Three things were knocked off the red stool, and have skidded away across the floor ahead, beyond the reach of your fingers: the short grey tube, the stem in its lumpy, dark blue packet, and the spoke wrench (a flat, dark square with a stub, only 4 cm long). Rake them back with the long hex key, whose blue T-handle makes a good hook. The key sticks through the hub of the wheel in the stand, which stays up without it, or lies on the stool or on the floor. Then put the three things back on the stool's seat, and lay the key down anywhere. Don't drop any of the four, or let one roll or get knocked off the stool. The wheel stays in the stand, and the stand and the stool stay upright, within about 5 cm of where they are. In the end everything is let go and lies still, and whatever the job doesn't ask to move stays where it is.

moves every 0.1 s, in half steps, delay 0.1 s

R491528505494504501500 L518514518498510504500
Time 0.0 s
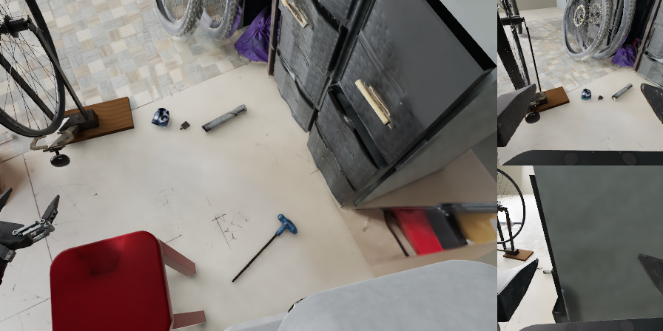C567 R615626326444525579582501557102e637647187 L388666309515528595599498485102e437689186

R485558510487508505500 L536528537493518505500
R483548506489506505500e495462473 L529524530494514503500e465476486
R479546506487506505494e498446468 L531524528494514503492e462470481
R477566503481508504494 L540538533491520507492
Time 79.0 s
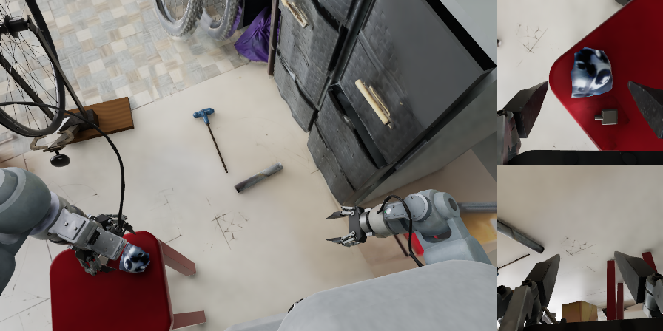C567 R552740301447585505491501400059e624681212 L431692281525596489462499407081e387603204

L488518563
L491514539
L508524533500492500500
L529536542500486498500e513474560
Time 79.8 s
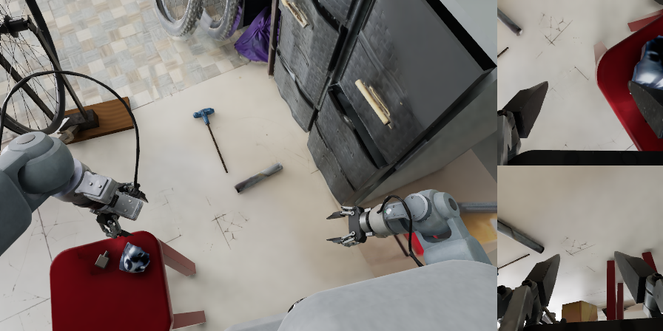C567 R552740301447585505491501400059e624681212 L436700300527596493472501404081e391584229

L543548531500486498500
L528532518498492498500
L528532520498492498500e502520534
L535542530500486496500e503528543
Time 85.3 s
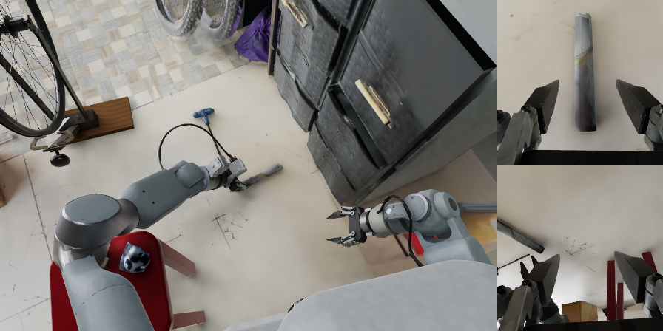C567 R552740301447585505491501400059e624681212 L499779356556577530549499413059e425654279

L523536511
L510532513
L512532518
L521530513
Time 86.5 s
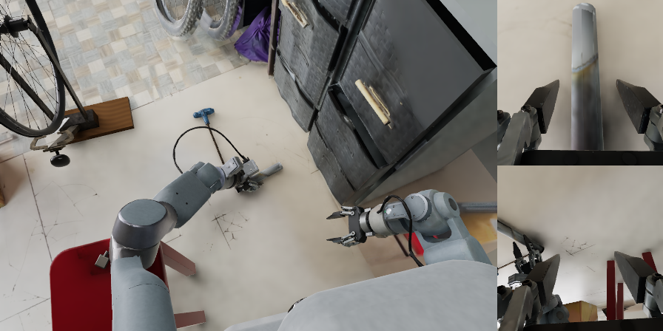C567 R552740301447585505491501400059e624681212 L509793361557577530549498413059e443667280

L503508504
L502504502502500498460
L500500502502500498460
L498500500500500500460
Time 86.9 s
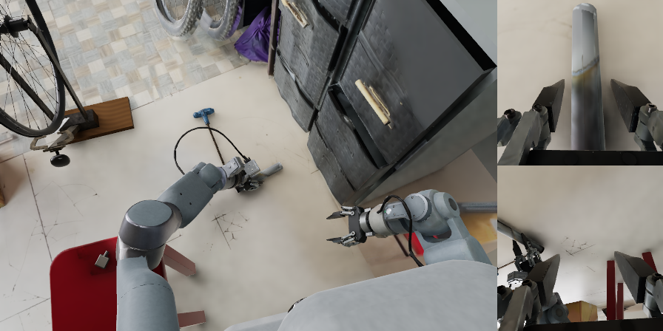C567 R552740301447585505491501400059e624681212 L510794361557576531549499413030e445669280

L498500502500500500470
L498500502500500500470
L498500502500500500470
hold
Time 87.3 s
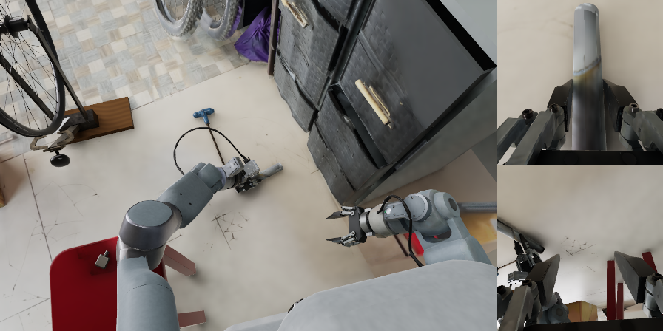C567 R552740301447585505491501400059e624681212 L509794362557576531549499413031e444668280

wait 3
L496466498
L495434495
L491398493
L496382483499504494490
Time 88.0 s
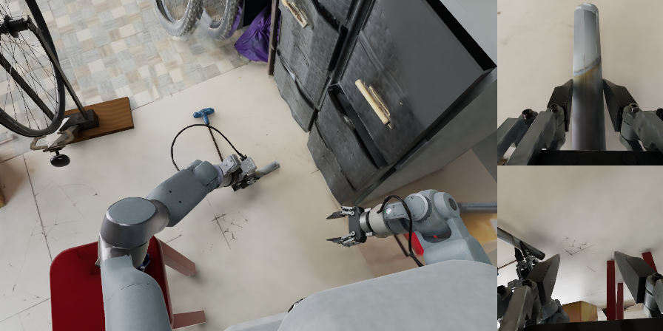C567 R552740301447585505491501400059e624681212 L506786361556577531550499413031e435663280

L485380474497504490490e401442468
L473384471497502490490e407452452
L470386466495502487490
L472384464497504488490
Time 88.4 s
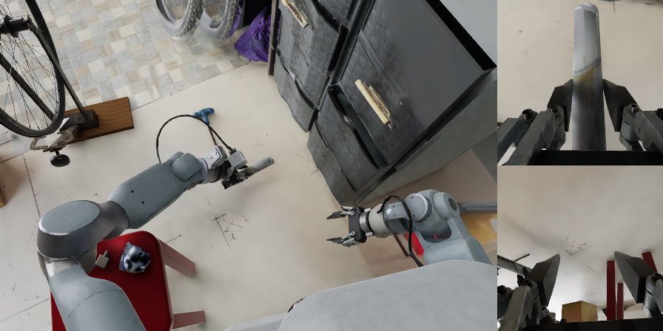C567 R552740301447585505491501400059e624681212 L499764356560575528549494413031e416650274

L468388462497502490490
L465392455497502492490
L468394450499504492490e437460426
L468396446499504494490e442466416
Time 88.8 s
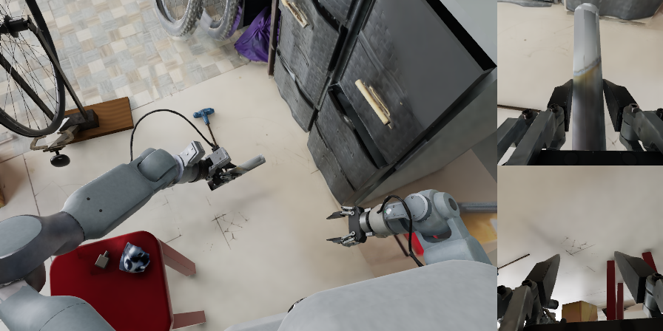C567 R552740301447585505491501400059e624681212 L489741346565572525547489412031e400637260

L469400440499502494490
L472400436501504494490
L468404432503504494490
L469408428
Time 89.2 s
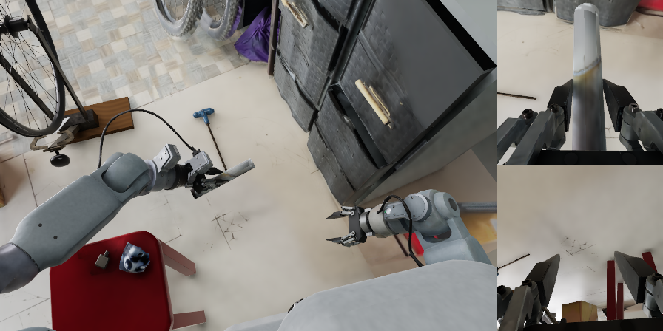C567 R552740301447585505491501400059e624681212 L480722333567570524546486412031e390629242

L467416421
L469416420502504498490e479472393
L468420417502506500490e487474388
L466424415
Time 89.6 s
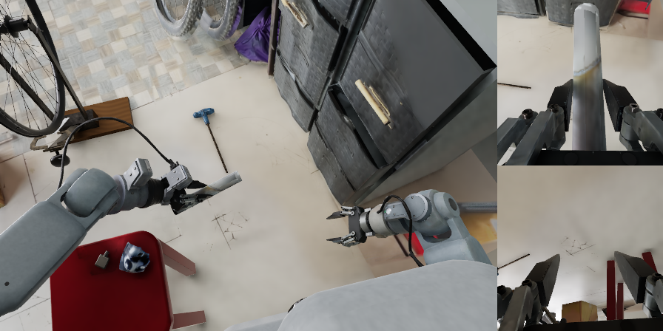C567 R552740301447585505491501400059e624681212 L471706317568570523544487411031e385621221

L473440426
L477454439504502500490
L481460443
L488470462
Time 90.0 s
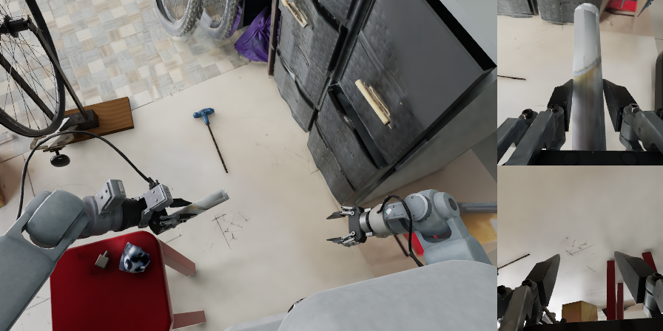C567 R552740301447585505491501400059e624681212 L465698304568570523544487411031e385617204

L486472462504504500490
L478468449504504502490
L473466442
L486474462504502500490
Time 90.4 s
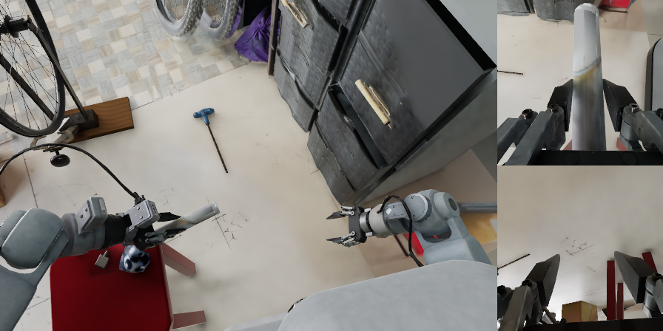C567 R552740301447585505491501400059e624681212 L460692294567571523543489410031e388614192

L485478462504502502490
L476476447504504502490
L469474442504502502490
L481482461e524476455
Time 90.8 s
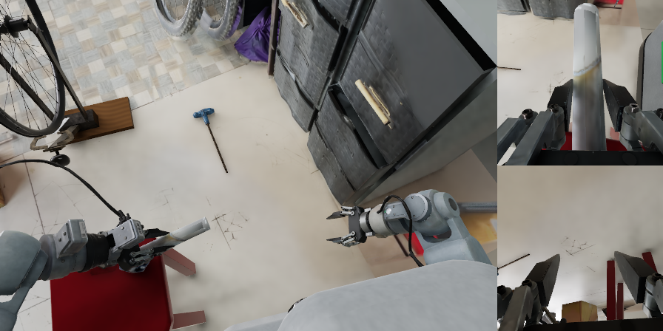C567 R552740301447585505491501400059e624681212 L454688283566571523541491409031e394611178

L479486461504502502490e525472459
L470488446502504504490
L463488441502502504490
L479488461
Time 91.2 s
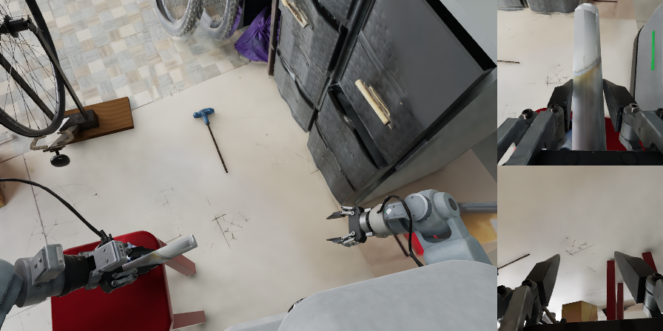C567 R552740301447585505491501400059e624681212 L449685274565572523540493409031e399607169

L472496462502500504490
L461498453
L452500446502502504490
L466502464e525466481
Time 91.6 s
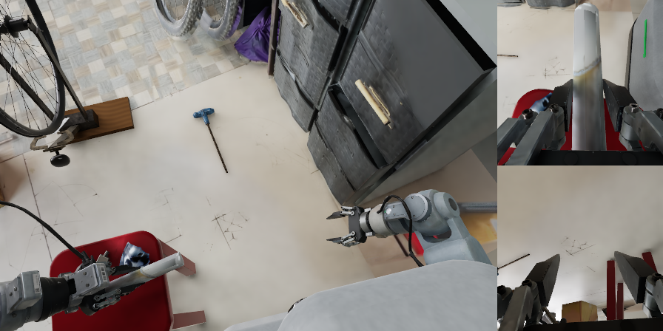C567 R552740301447585505491501400059e624681212 L442684265564574524539496408031e406603161

L461510471502500502490e515462494
L450516468502500504490
L436520462499498506490
L459514475
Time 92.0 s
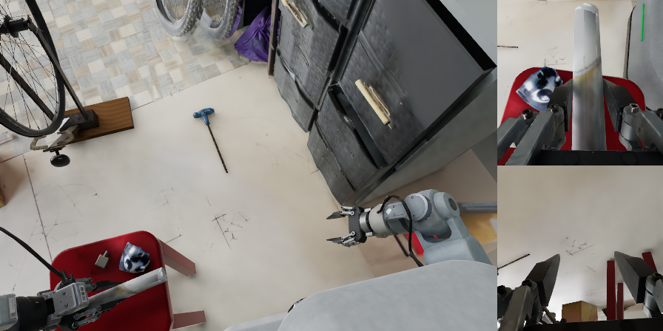C567 R552740301447585505491501400059e624681212 L432687258562575524538498408031e409598158

L464528480e497476512
L463544475500502502490e490474519
L457552471
L470552478
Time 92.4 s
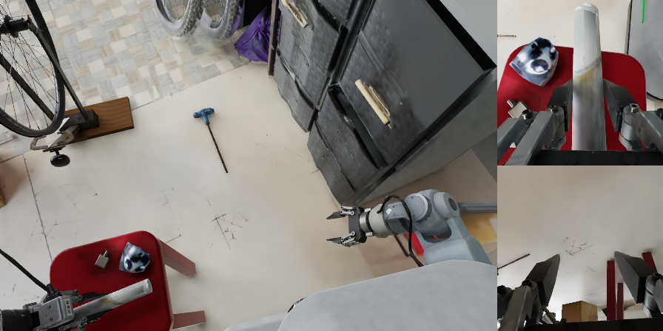C567 R552740301447585505491501400060e624681212 L424693253560576524537499407031e409595159

L482550484
L492542485
L494534487e490494515
L495524491e490492513
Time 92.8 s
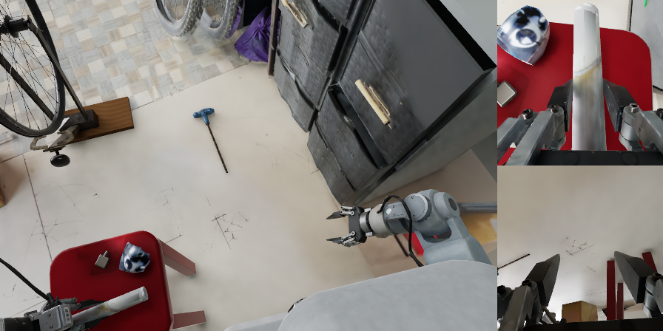C567 R552740301447585505491501400060e624681212 L420703250560576524538499407031e406596162

L497520494
L498518496
L500516496
L500514498
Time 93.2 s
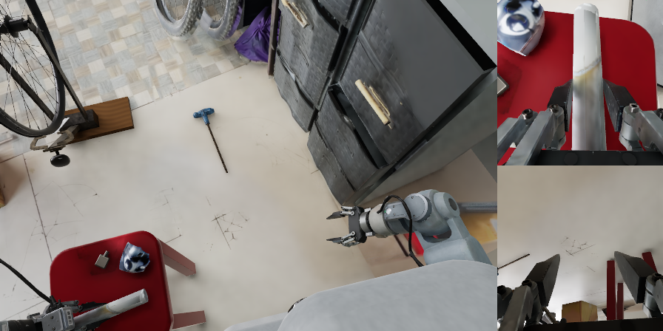C567 R552740301447585505491501400060e624681212 L419707249560576524538499407031e405595164

L500514498
L500514498
L500514498
L500508498
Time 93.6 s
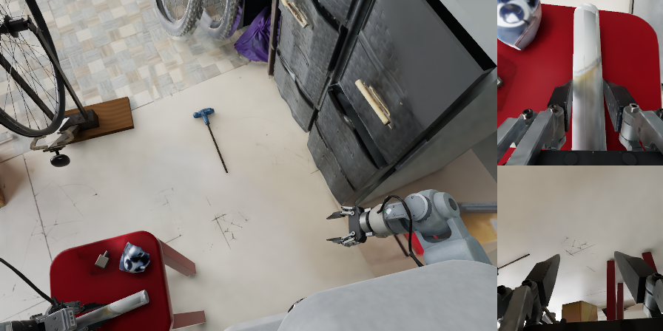C567 R552740301447585505491501400060e624681212 L419710249560576524538499407031e404596165

L502502498500500500520
L502500500500500500520
L502500498500500500517
L502500498500500500505
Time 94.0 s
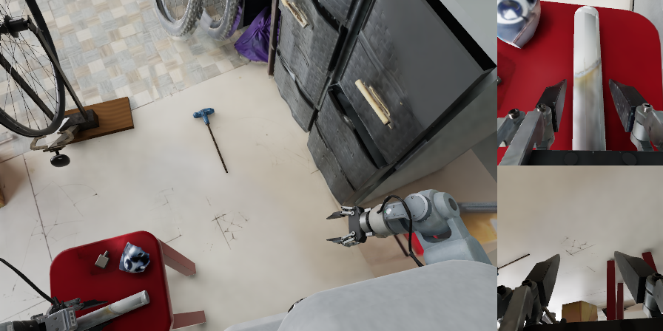C567 R552740301447585505491501400060e624681212 L419710249560576524538499407049e404596165

hold
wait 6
L494478497
L489456495
L476434497502500500508
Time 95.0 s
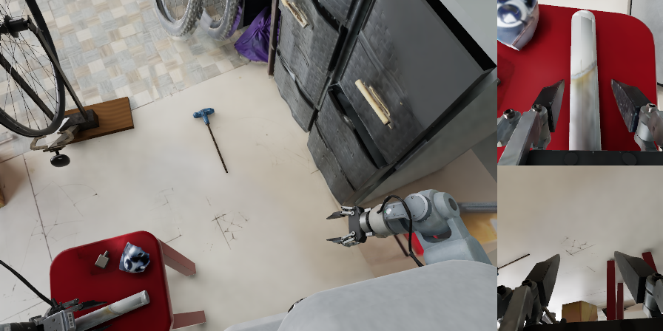C567 R552740301447585505491501400060e624681212 L419707248561576523538498407049e405595164

L472420495502500500508
L466416494502500502520
L464416496502498502516e523458493
L468432498502498502519e516454504
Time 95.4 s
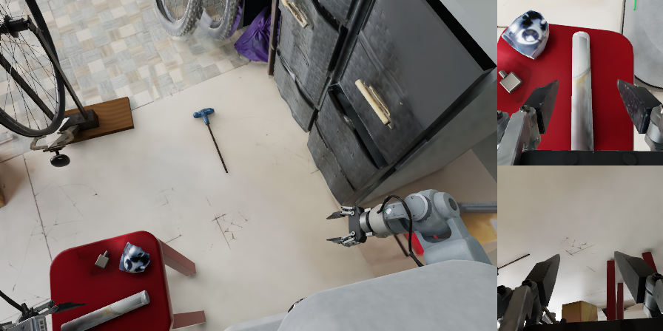C567 R552740301447585505491501400060e624681212 L414689246561575524538499408068e410591160

L473448491498500504511
L486472496500500502507
L492492503
Le497492506
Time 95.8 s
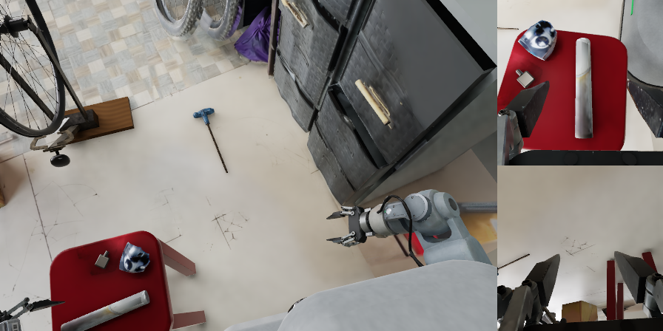C567 R552740301447585505491501400060e624681212 L411683245560576524538499408079e412586160

Le497492506
hold
L496498502
hold
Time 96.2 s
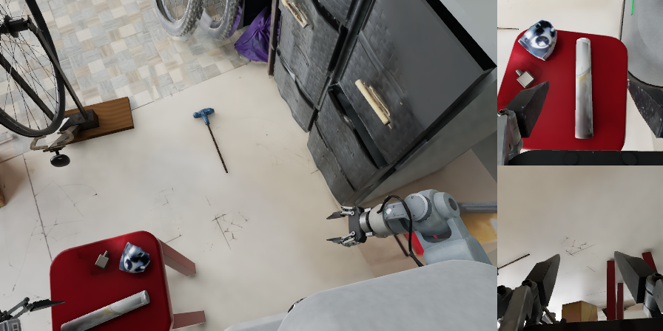C567 R552740301447585505491501400060e624681212 L411683245560576524538499408079e412585160

hold
hold
hold
hold
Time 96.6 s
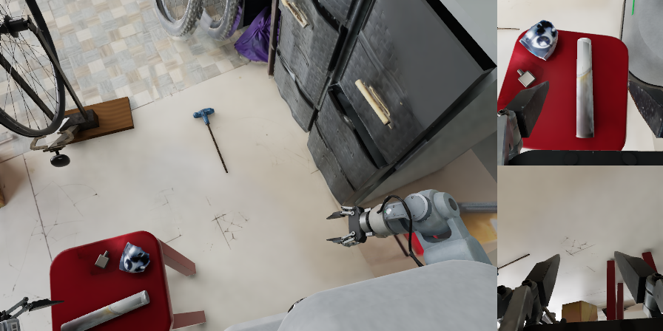C567 R552740301447585505491501400060e624681212 L410683245560576524538499408079e412585160

hold
hold
hold
hold
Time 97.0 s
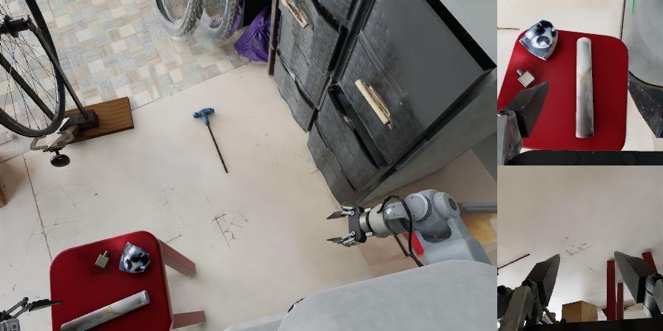C567 R552740301447585505491501400060e624681212 L410683245560576524538499408079e412585160

hold
hold
hold
hold
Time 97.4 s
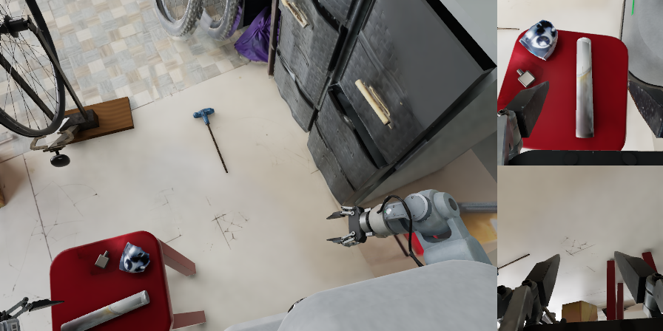C567 R552740301447585505491501400060e624681212 L410683245560576524538499408079e412585160

done
